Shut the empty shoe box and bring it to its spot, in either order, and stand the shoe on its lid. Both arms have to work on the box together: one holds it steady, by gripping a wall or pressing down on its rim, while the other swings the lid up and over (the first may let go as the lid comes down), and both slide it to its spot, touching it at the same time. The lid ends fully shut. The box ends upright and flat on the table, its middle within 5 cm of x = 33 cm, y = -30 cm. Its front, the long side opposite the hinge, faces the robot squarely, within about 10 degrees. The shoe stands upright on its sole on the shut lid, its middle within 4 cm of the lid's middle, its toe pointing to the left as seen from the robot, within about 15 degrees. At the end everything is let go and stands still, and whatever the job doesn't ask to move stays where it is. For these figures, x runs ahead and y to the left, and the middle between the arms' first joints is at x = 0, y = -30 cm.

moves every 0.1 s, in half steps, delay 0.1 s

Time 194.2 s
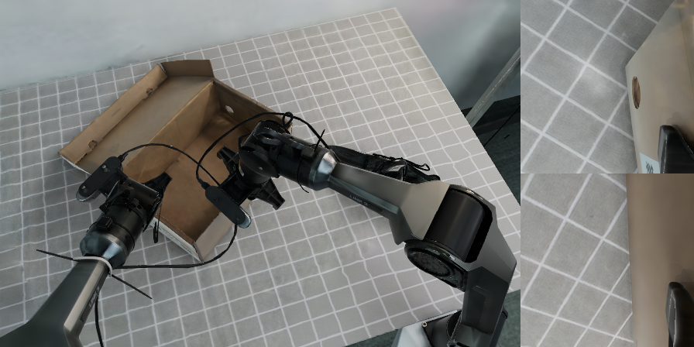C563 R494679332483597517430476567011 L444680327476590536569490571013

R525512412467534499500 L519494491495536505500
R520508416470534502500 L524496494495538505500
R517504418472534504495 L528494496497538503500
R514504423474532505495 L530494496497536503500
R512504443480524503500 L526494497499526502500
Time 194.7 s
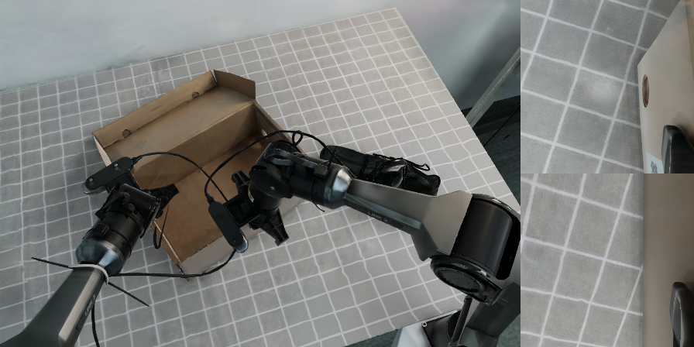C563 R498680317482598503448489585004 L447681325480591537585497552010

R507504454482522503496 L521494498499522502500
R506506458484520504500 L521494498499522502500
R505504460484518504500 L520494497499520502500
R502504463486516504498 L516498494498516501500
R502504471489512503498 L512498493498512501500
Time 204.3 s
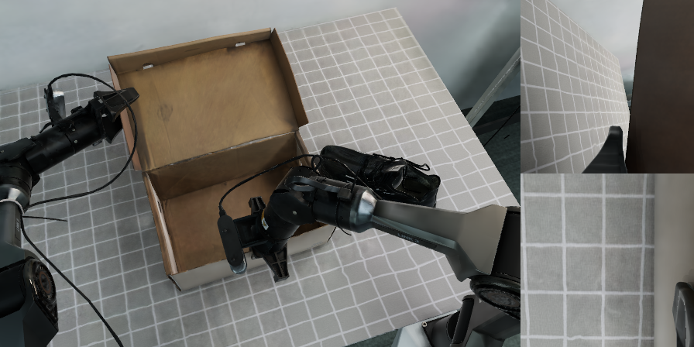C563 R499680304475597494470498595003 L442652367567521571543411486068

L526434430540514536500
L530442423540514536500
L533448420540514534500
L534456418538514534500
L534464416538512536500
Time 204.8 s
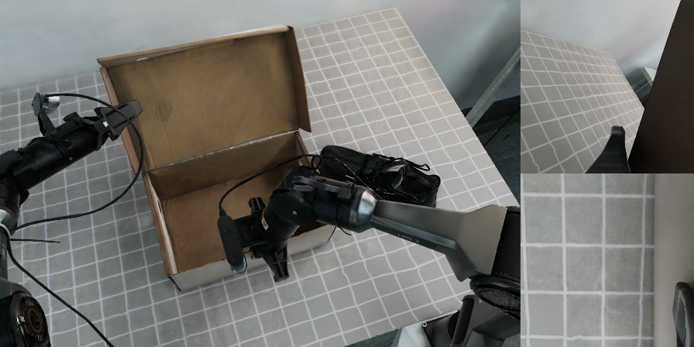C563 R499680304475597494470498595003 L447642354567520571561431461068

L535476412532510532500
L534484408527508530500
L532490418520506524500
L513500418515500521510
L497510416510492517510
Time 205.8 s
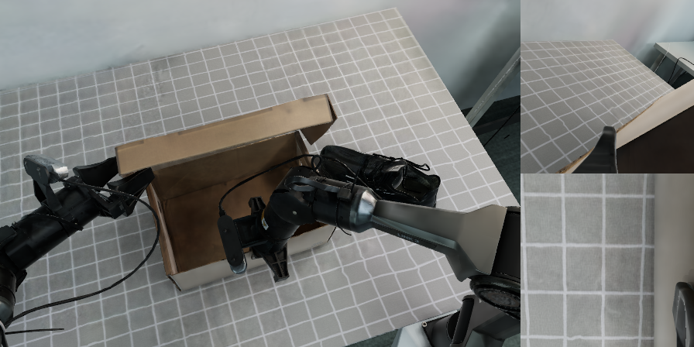C563 R499680303475597493470500596011 L452642327562523575576457451077

R499460502502498501523 L496502493
R498420508505498504500 L498502493
R495396509507500506500 L498500493
R523414527508504509500 L497500495
R553440542507508510500 L497500495
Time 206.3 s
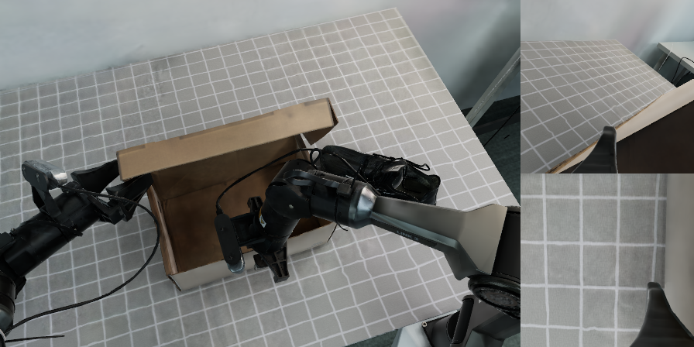C563 R500673302477597489470504595034 L452642326561523576576458451077

R565462550507510512500
R571472549505512512500
R571472549506512514500
R563472549508512515500
R564474552510512517500 L501502498500500500505
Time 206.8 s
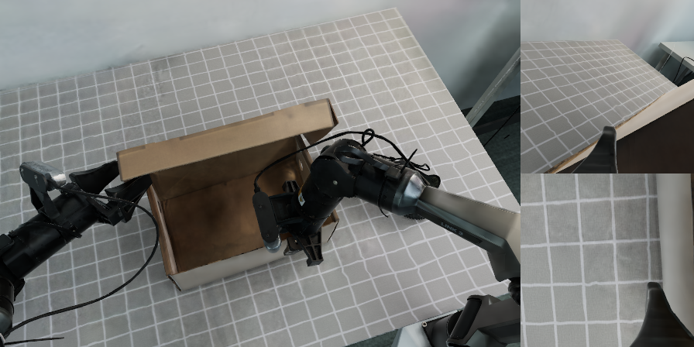C563 R516671308474596488478506597034 L451642325561523576577458452077

R566474554512514518500 L501502496499500502505
R557474547512512516500 L501502496
R561474549515514515500 L502506492
R567476550517516515500 L501510488499498502500
R560476546517514513500 L501510488
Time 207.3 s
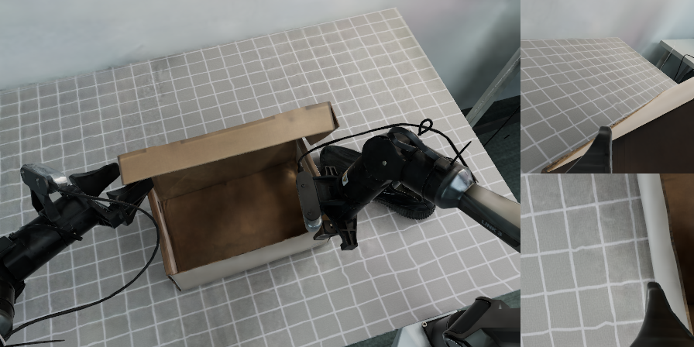C563 R528671314466594490487506599034 L452643324560524576577459452081

R562476547518514511500 L501512482499496504500
R569476551520518512500 L502518478497496503500
R567476548518518509500 L502518478497496503500
R569474549519520505500 L503522476496496505508
R573474550518522503500 L503526474496496505508
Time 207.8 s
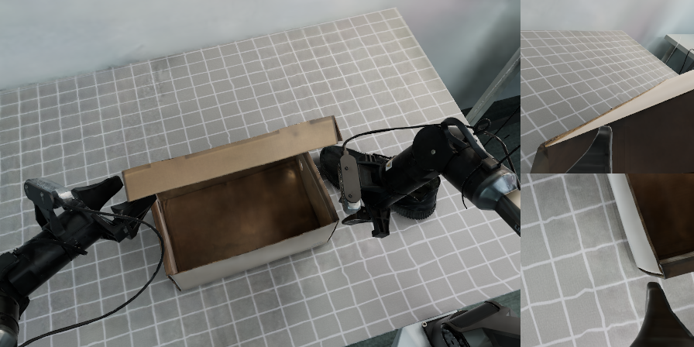C563 R542670322459591500501501600034 L452646320558527577579460454084

R581474552518526501500 L504530470494498507500
R557476539516518501500 L502520480496498505500
R557476539513520498507 L503526476494498507505
R567476544514524496507 L504536470494498507505
R572476547512528495500 L505542466493498509500
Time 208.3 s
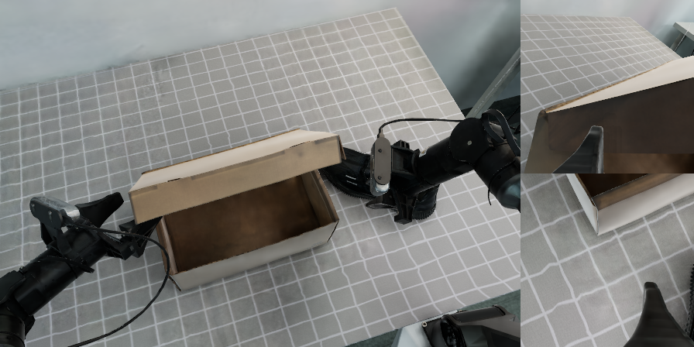C563 R555669330460591511518496598040 L453652314555532577582462457092

R577478551514530494500 L505552462491500508500
R582482556514532494500 L504560457491500508500
R571484549514528494500 L504554464492500506500
R565490550514528494500 L504558466490500506506
R564492552519530493500 L502566465488498505506
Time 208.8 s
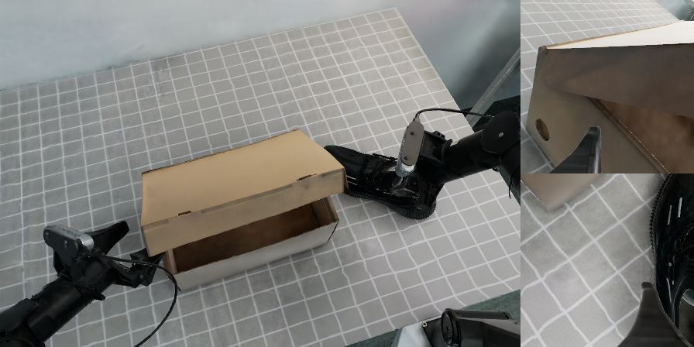C563 R567669337464591520538495593041 L454663306554540575584463460095

R564496552519530493500 L500570465488498505500
R565502550518532495500 L497548474493500504500
R559504548516532494500 L495524488
R547500538514526496500 L497510497
R535494531514520496500 L488504492497496497500
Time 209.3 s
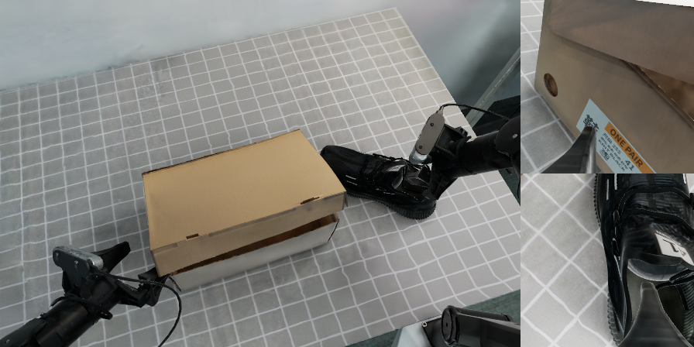C563 R577672344470590532554488583041 L453671301551545574586465462097

R528492525512514495500 L480504488497492495500
R525490522510512494500 L479502486497492495500
R523490521510510494500 L485496485500494494500
R522488519510510494500 L491494487502496494500
R522488519510508494500 L493494488502496494500
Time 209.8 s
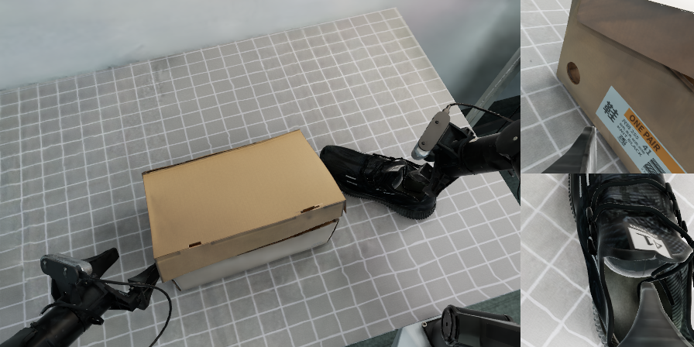C563 R579673346472589535559487579041 L448672299546546576588465468097

R522488519510508494500 L493494490
R522488519510508494500 L493494490499498496500
R520486516510508494500 L496494491499498496500
R518484516508506494500 L500494494
R517484515508504494500 L505496497
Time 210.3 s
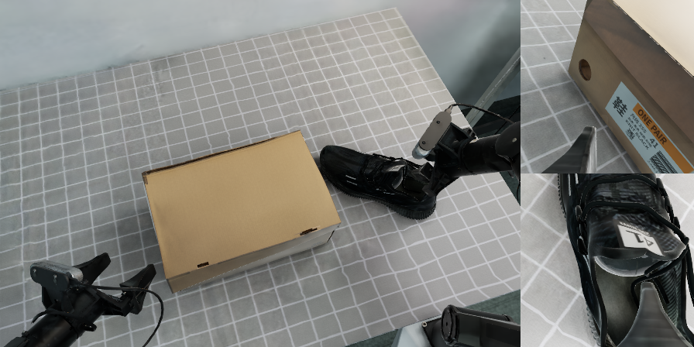C563 R580674347474589537562486577041 L445671297543546578589465471097

R517484513508504494500 L507496498
R517482515510502494500 L507496498
R515482515510502494500 L507496498
R513482512508502494500 L507498498
R510484509507500496500 L504500499
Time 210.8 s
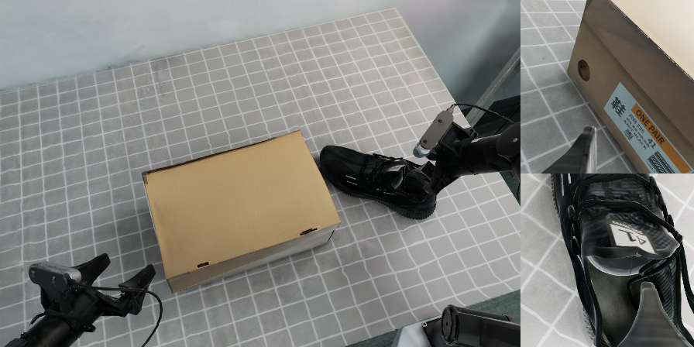C563 R581674348474589538563486576041 L446671297544545578589464471097

R507488506505500495500
R503492503
R500496500
hold
hold
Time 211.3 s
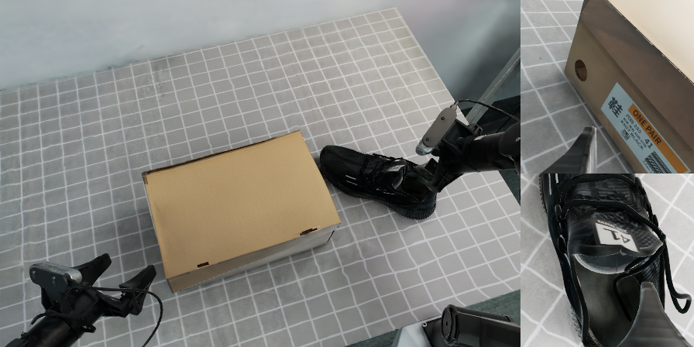C563 R582672349477588540563482576041 L446671297544545578588463471097

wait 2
R496526507 L485488496499492502500
R492548514 L469478491499482502500
R488570520 L460466489499476504500
R486582521 L456460487501474504500
R488582520 L469470493501482504500
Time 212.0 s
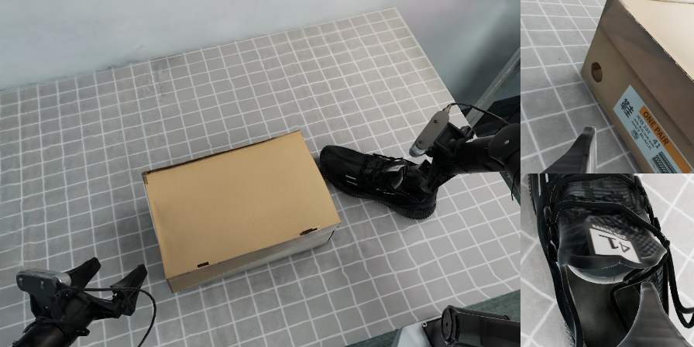C563 R581680352478588541563481575041 L441667295535546582591463482097

R491578518 L484482498501492504500
R492560512 L494490500
R494544507 L495492503
R496528501 L495492503
R495520496 L495490503
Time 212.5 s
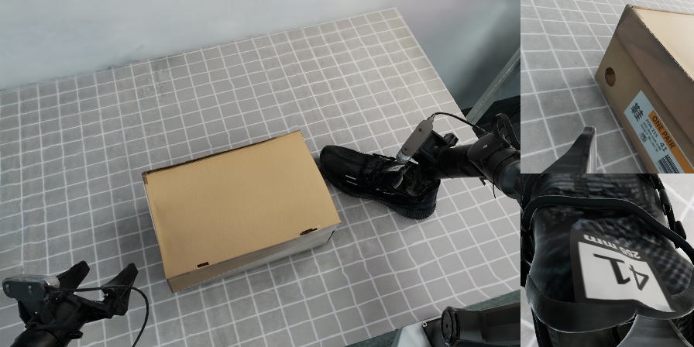C563 R580690355478588542563480575041 L439666294532546583592463485097

R495516495495500503460 L495492503
R496516493495500503460 L496496501
R496514493495500503474
R498512493495500503494
R498512493495500503494
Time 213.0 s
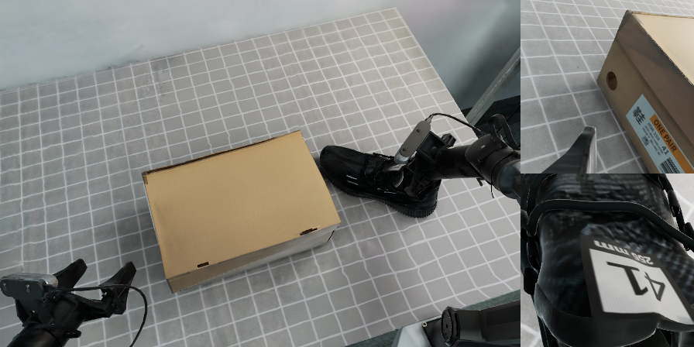C563 R580690355477588542563480575007 L439665294531546583592465485097

R498512493495500503494
R498486493
R498460493
R498434501498500508494
R496408513503500511494
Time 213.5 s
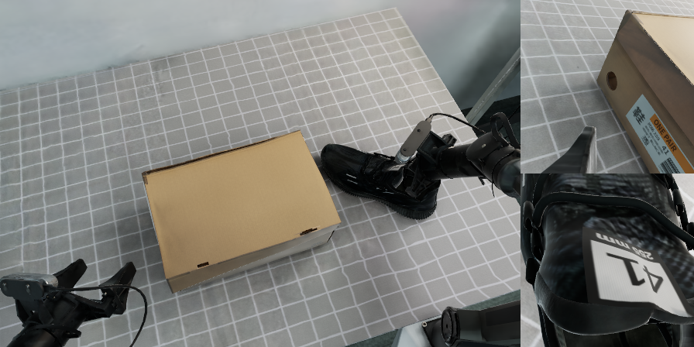C563 R580689354477589539562482576007 L439665294531546583592465485097

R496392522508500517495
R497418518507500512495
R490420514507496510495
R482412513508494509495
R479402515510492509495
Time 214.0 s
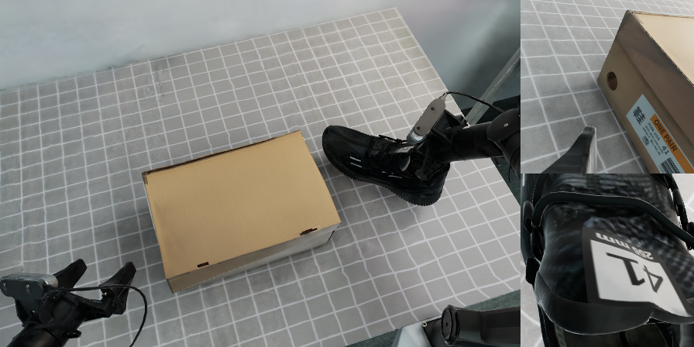C563 R579676357469586540562486577006 L439665294531546583592465485097

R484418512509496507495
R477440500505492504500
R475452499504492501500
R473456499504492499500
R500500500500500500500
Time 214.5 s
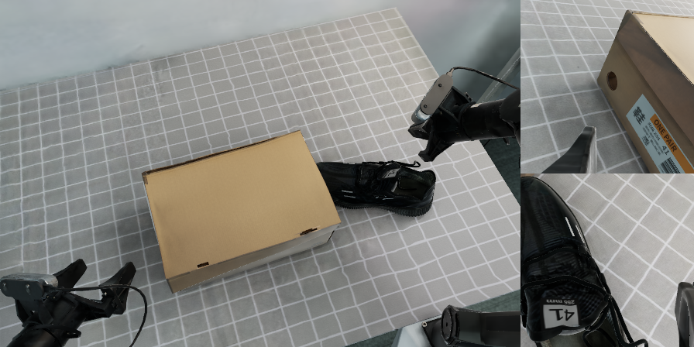C563 R574662361464583543559485579000 L439665294531546583592465485098

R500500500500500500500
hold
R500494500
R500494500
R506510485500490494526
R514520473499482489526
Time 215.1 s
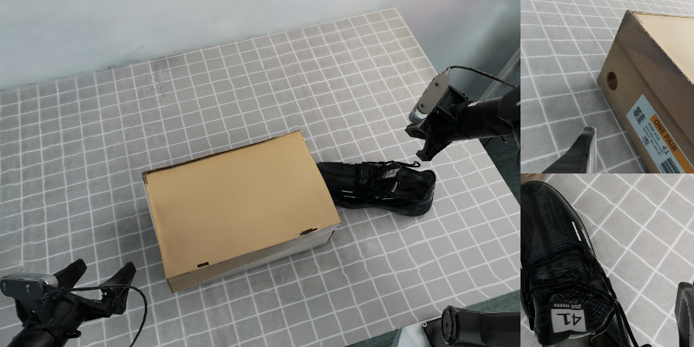C563 R574663360464583542558485580008 L439665294531546583592465485098

R519528464498478487518
R515520471499484489500
R514514473498486491517
R512510474498488491516
R513508475498488491508
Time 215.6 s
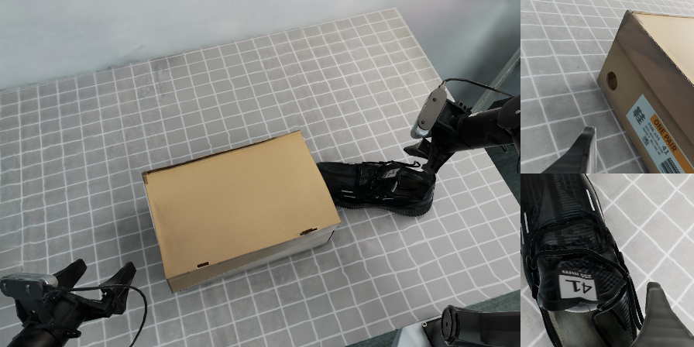C563 R576669356465586537549483585041 L439665294531546583592465485098

R511508476498488491500
R511506476500490494500
R508506477500490494500
R508506477500490494500
R508504479500490494500
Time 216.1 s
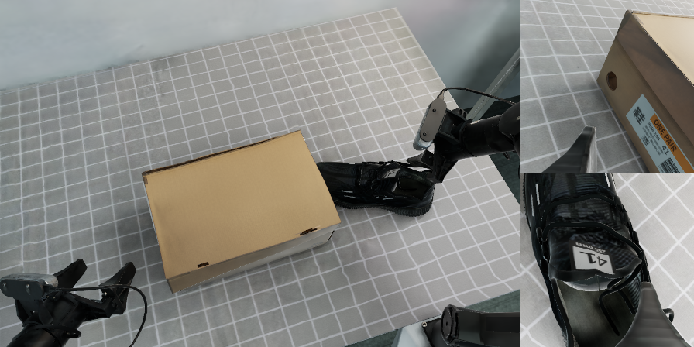C563 R577671352466587535543482588041 L439665294531546583592465485098

R509500484499494496500
R505496489
R505494491
R503494490
R503494490
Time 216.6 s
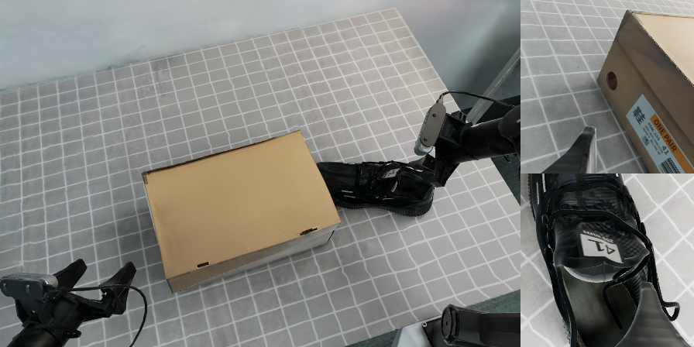C563 R578672351466588534541481589041 L439665294531546583592465485098

R502496492
R502498494
hold
hold
hold
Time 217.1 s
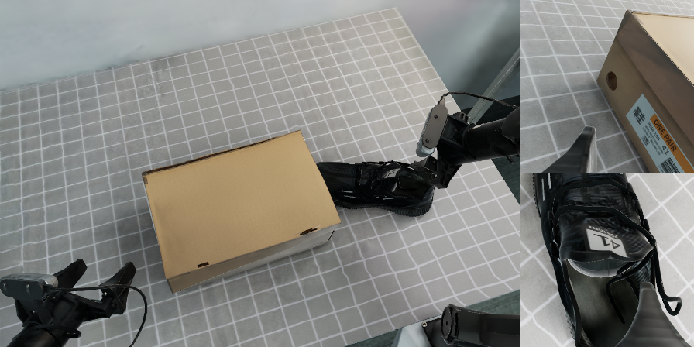C563 R578671350467588533540481590041 L439665294531546583592465485098

hold
R495526505
R489552509
R485570515500498500500
R484578520
R485576525
R487574525
